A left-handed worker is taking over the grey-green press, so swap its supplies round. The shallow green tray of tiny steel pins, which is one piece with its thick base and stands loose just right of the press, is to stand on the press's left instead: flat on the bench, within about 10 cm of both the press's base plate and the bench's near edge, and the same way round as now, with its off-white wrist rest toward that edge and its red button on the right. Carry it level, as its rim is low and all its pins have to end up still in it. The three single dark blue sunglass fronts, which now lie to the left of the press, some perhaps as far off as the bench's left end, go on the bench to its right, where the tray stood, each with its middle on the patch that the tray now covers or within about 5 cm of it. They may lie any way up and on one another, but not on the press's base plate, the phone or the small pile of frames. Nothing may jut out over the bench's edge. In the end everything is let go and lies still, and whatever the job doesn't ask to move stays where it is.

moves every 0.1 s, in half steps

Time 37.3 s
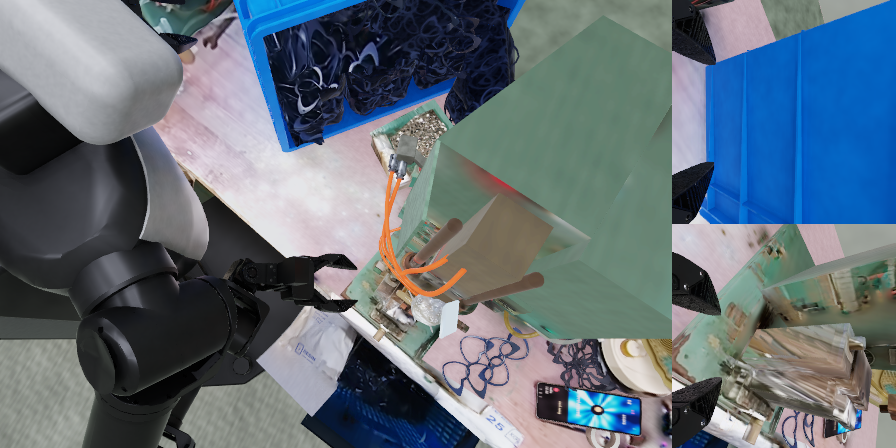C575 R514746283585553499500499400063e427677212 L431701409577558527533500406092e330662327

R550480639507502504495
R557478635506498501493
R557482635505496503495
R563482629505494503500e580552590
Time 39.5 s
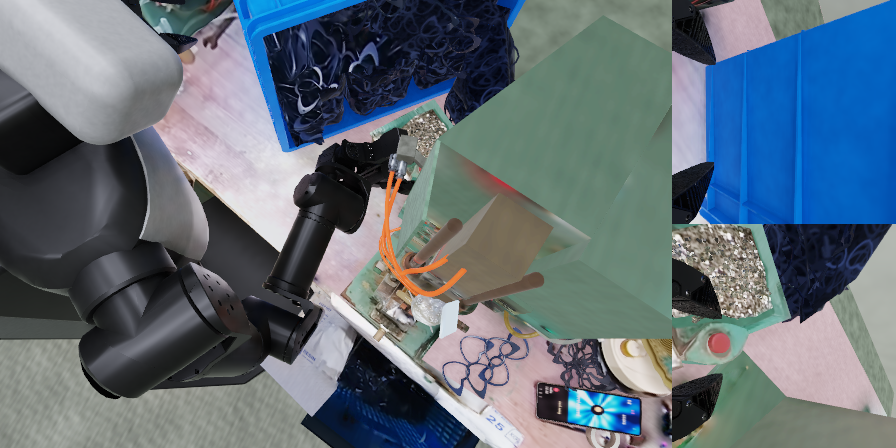C575 R553748346578561514515503401052e470694257 L431701409577558527533500406092e330662327

R501502503500500500460
R501498503500500500460e523494493
R502498501500500500460e524494492
R502498501500498500460
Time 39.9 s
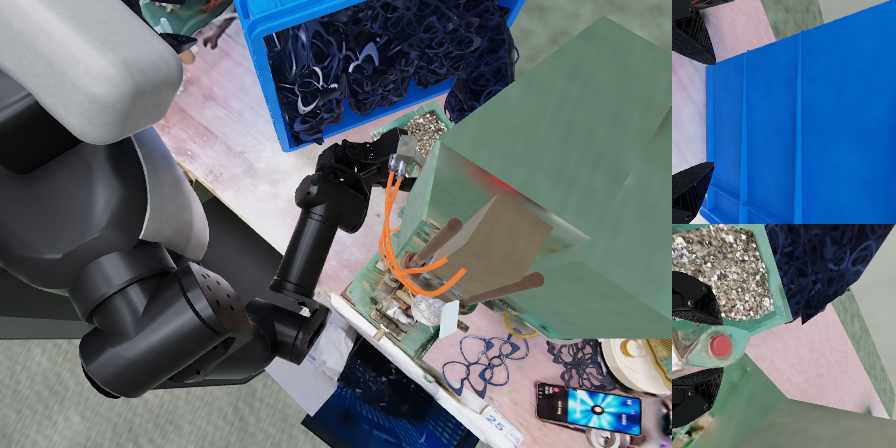C575 R553749346578562514516503401043e473694256 L431701409577558527533500406092e330662327

R502498501500500500460
hold
hold
hold
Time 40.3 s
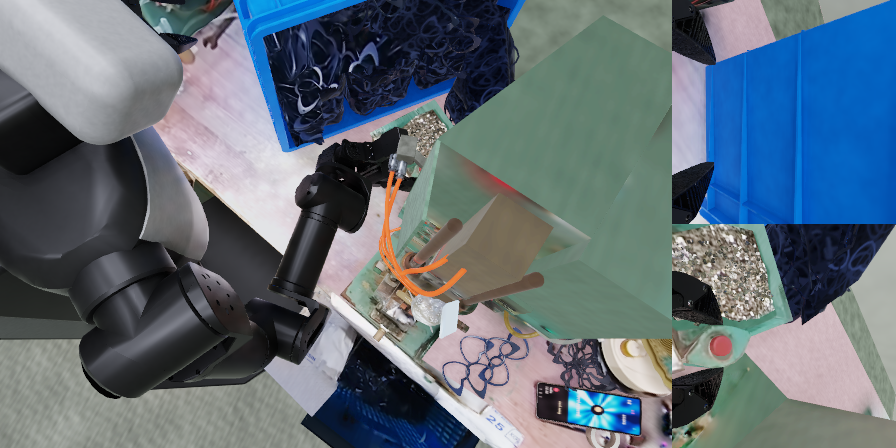C575 R553749346577562514516503401043e473694256 L431701409577558527533500406092e330662327

hold
hold
hold
hold
R492488495500498500490
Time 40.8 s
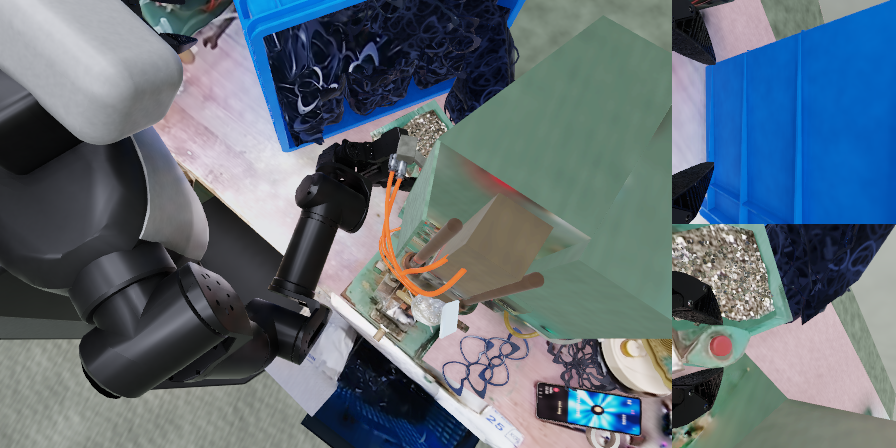C575 R552749346577562514516503401043e473693255 L431701409577558527533500406092e330662327

R480478490
R461474476501492498490
R446474466504486498490e497496418
R429484444503482499490e490490392
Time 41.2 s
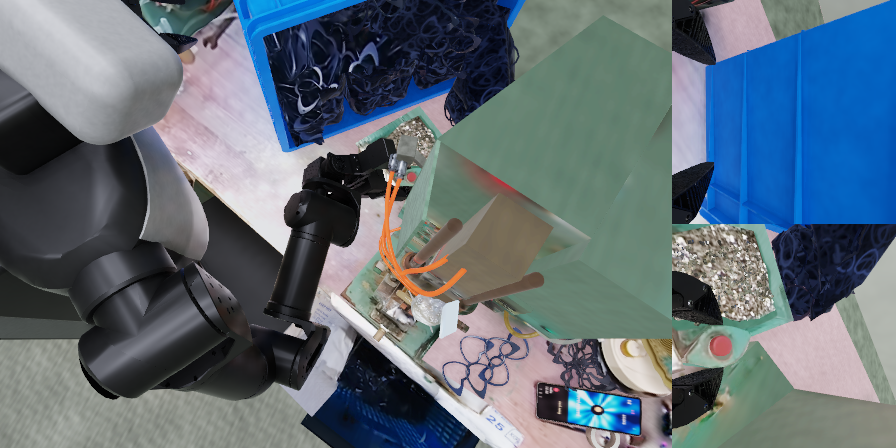C575 R543746338576562519522503403043e472693243 L431701409577558527533500406092e330662327

R419490430501478498490
R416494424503476499490
R416494419503476499490
R423490416501478498490e468446381
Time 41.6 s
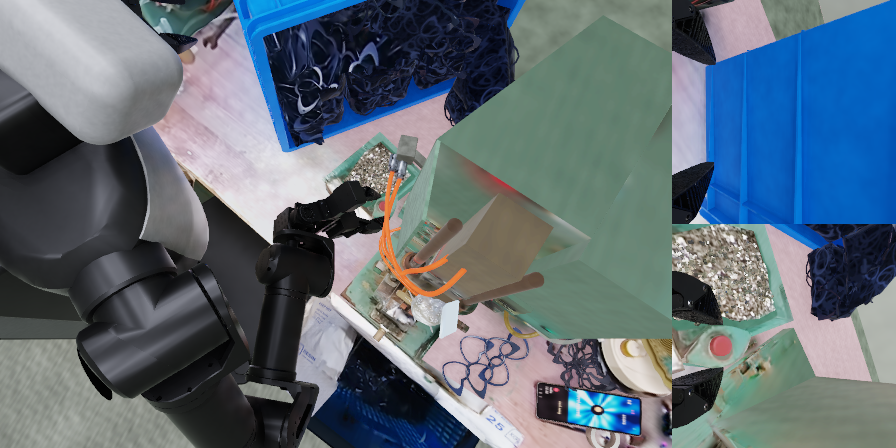C575 R526746321572562532539502408043e468685218 L431701409577558527533500406092e330662327

R422492418503478499490e468436388
R435494426503482499490
R450494433501484498490
R465496457503488499490
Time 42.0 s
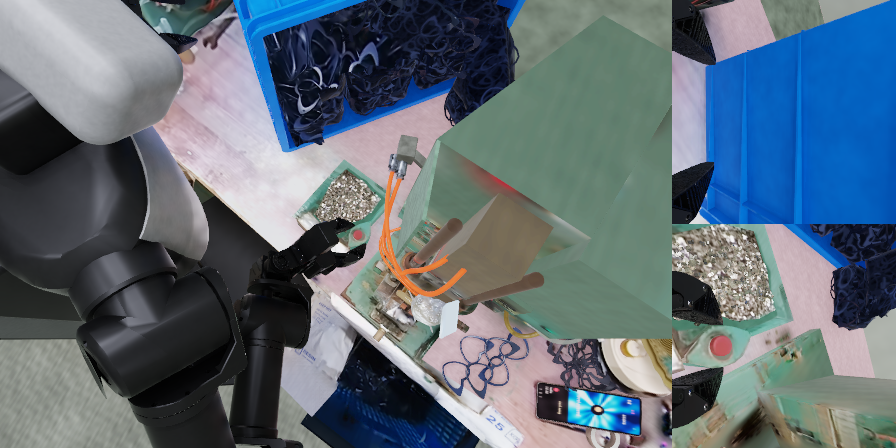C575 R513747307566563541550503414043e465674200 L431701409577558527533500406092e330662327

R475500472503492499490
R489504488502496497490e485488486
R496508495e483498497
R500504500503498499514
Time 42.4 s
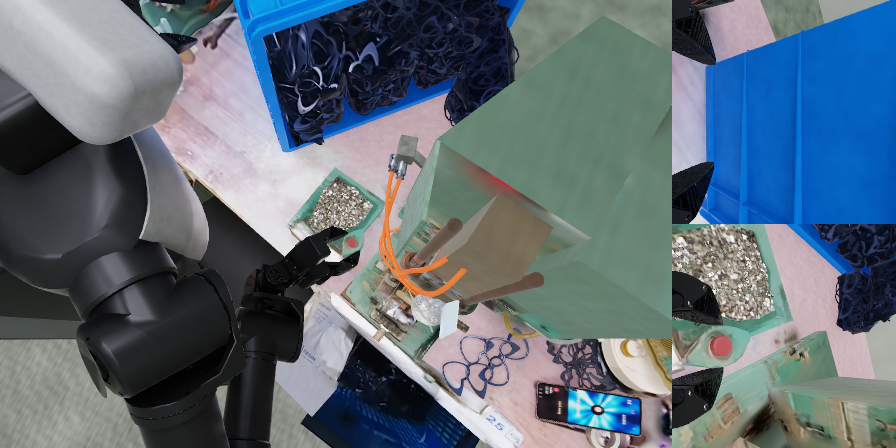C575 R511749304566561544553503415043e464671197 L431701409577558527533500406092e330662327

R500502500502498501512
R501502498500500500510
R499502497
R498502496
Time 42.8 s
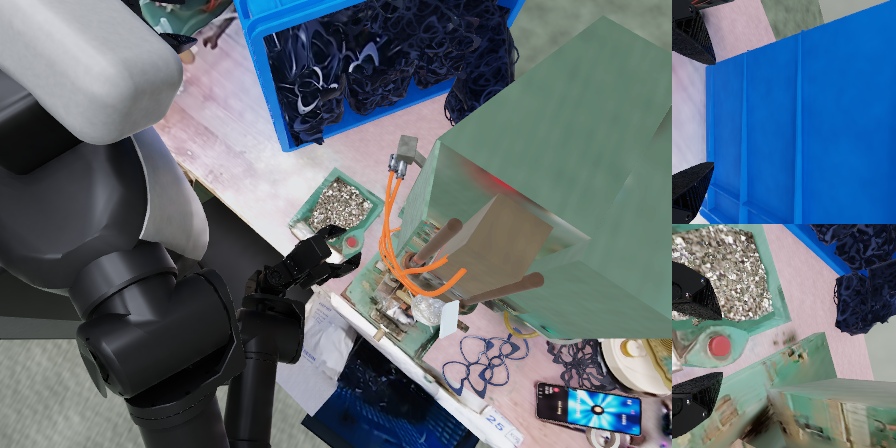C575 R511748304566561544553504416053e464670197 L431701409577558527533500406092e330662327

R498502496
hold
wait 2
R473474483
R447446467
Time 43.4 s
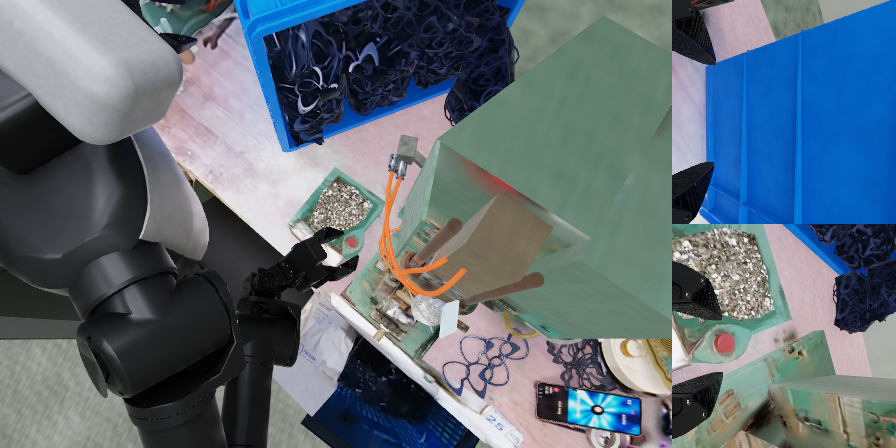C575 R508745301566561544553503415053e464667194 L431701409577558527533500406092e330662327

R418428454
R400420445
R404434450
R419448456e487442468
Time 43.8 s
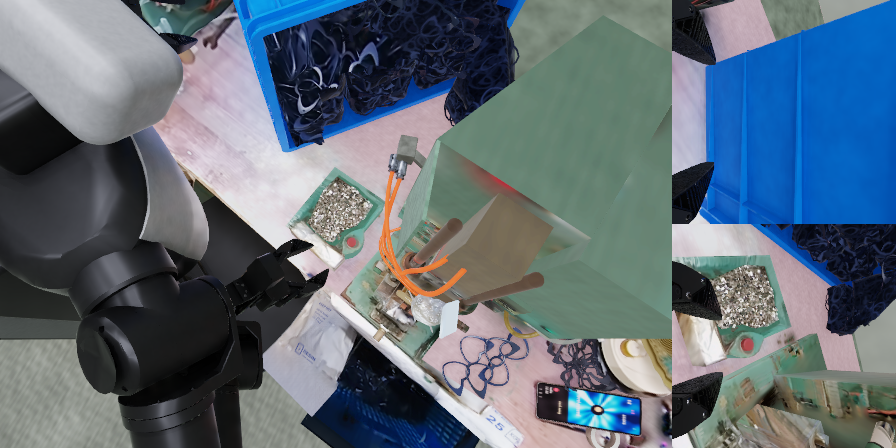C575 R491729291566560544553503415053e464655186 L431701409577558527533500406092e330662327

R455474474e486466482
R485496490
hold
hold
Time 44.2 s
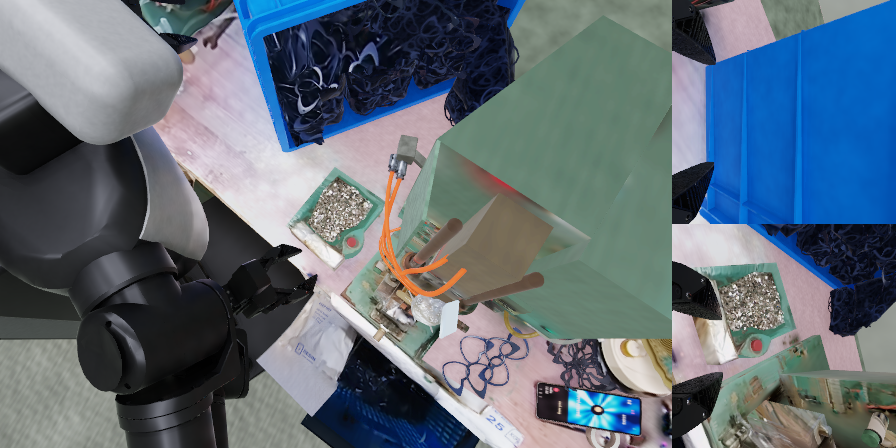C575 R488728289566561544553504415053e462651184 L431701409577558527533500406092e330662327

hold
hold
hold
hold
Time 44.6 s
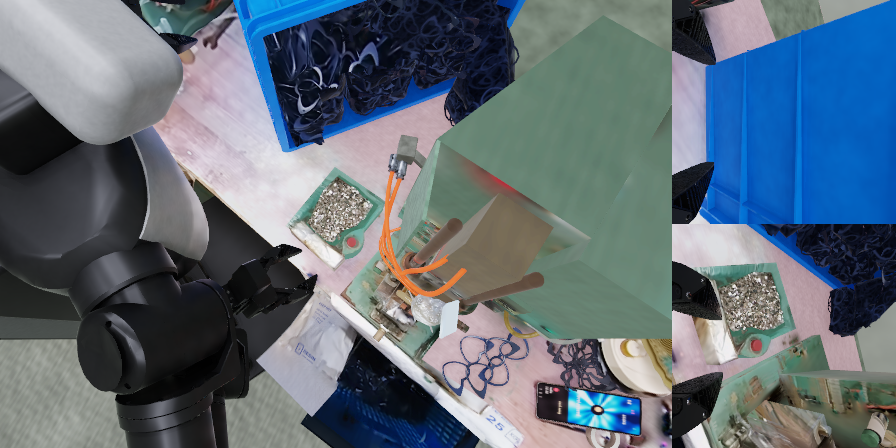C575 R488728289566561544553504415053e462651184 L431701409577558527533500406092e330662327

hold
hold
hold
hold
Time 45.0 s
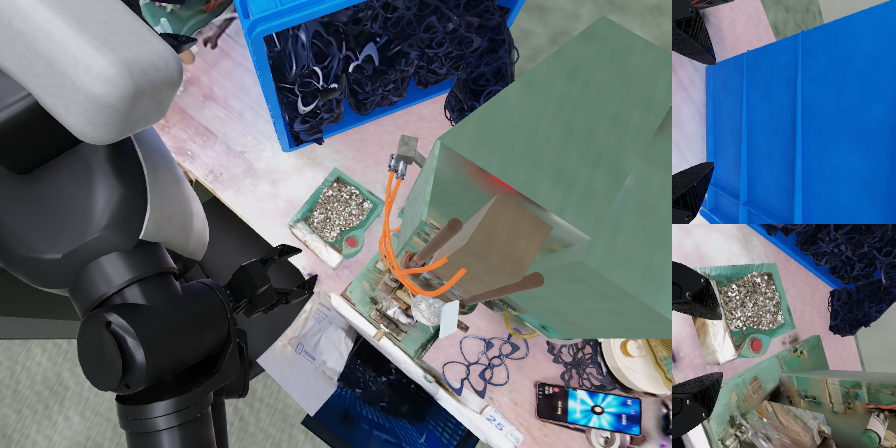C575 R488728289566561544553504415053e462651184 L431701409577558527533500406092e330662327

hold
hold
hold
